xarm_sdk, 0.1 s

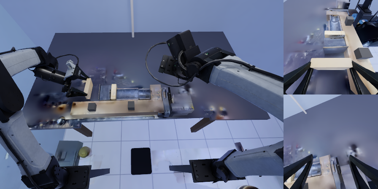R 389 -155 177, 63 -4 -77, -26 -95 -17, 91. L 377 253 79, -4 -80 -60, -100 2 4, 89. Camera 26 12 612, 48 -4 -87, -5 -100 2
right.set_servo_cartesian([389.1, -154.5, 177.4, -167.9, -37.8, -22.9])
right.set_gripper_position(792)
left.set_servo_cartesian([377.2, 252.6, 78.7, 176.1, -53.1, -87.8])
left.set_gripper_position(766)

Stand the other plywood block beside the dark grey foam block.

right.set_servo_cartesian([389.1, -154.4, 177.2, -168.0, -37.7, -22.8])
right.set_gripper_position(793)
left.set_servo_cartesian([379.2, 235.1, 89.6, 180.2, -58.2, -90.7])
left.set_gripper_position(416)
